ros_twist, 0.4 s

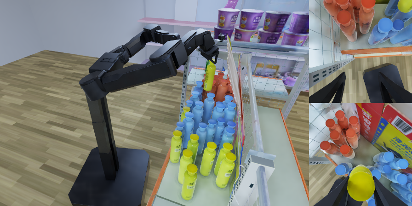R 706 52 388, 47 24 -85, 47 -88 1, 38. L 560 238 300, 46 -14 -88, -29 -96 0, 54. Base. Camera 500 -961 770, -10 82 -56, 99 12 0

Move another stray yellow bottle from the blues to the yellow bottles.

right_twist: {linear: {x: -0.055, y: -0.060, z: 0.047}, angular: {x: 0.01, y: 0.01, z: 0.04}}
right_gripper: {position: 0.000}
left_twist: {linear: {x: 0.000, y: 0.000, z: 0.000}, angular: {x: 0.00, y: 0.00, z: 0.00}}
left_gripper: {position: 0.056}
cmd_vel: {linear: {x: 0.000, y: 0.000}, angular: {z: 0.000}}
